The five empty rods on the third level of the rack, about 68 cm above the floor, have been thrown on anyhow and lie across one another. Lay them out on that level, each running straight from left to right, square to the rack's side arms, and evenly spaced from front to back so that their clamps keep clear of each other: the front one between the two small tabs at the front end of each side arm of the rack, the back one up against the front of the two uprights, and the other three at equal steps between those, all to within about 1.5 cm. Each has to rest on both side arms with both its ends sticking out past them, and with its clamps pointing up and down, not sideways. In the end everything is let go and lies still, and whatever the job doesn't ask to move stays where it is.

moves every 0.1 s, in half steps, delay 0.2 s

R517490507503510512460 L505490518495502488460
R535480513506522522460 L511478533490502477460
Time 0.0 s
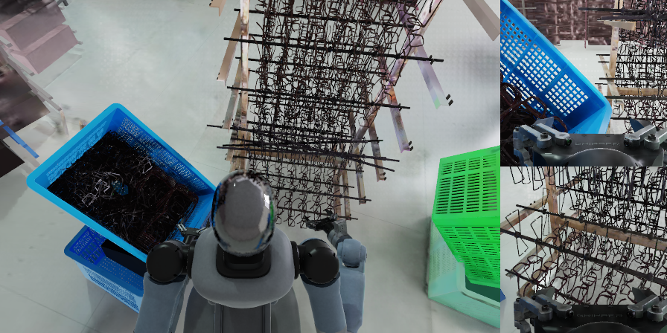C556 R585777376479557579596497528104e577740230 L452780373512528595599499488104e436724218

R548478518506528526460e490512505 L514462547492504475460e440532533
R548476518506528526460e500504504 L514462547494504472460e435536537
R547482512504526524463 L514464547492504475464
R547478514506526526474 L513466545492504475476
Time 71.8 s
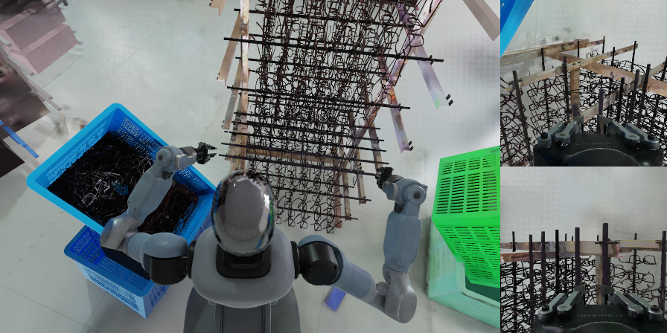C556 R649735406513568572491573433022e627737278 L471735431542564564509427567022e390740329

hold
hold
hold
hold
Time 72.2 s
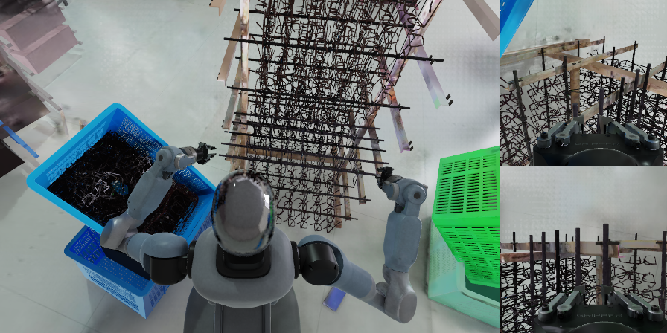C556 R649734406513568573491574433022e627737278 L471735431542564564509427567022e390740329

hold
hold
hold
hold
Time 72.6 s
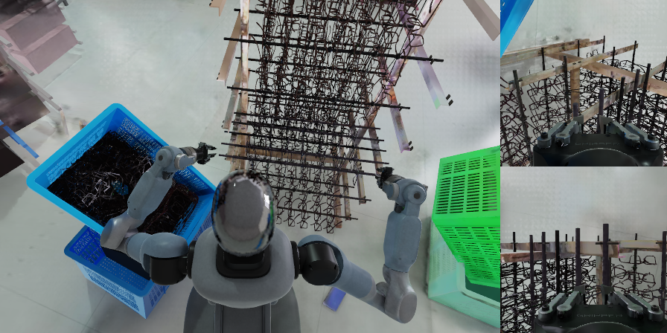C556 R649734406513568573491574433022e627737278 L471735431542564564509427567022e390740329

hold
hold
hold
hold
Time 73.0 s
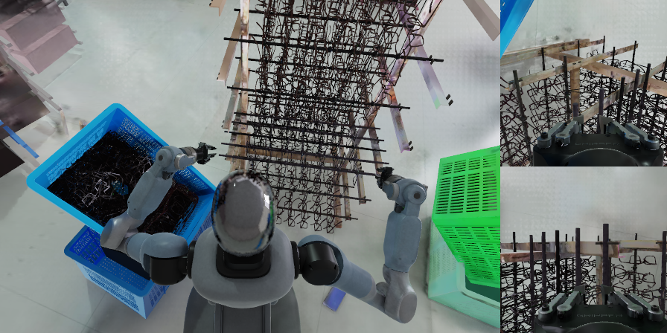C556 R649734406513568573491574433022e627737278 L471735431542564564509427567022e390740329

done
